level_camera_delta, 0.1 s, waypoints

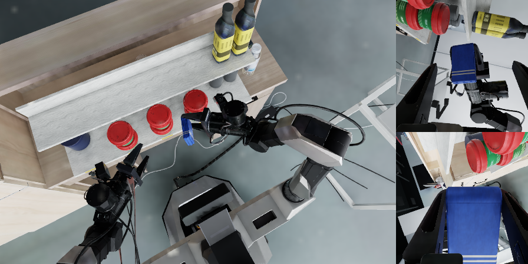R -31 789 274, -92 31 23, 27 94 -22, 50. L -167 753 155, 39 22 90, -6 -96 26, 76. Camera 1117, 0 96 29, 100 0 0

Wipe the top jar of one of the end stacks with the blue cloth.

R427507485490497512483 L522515520495505488499
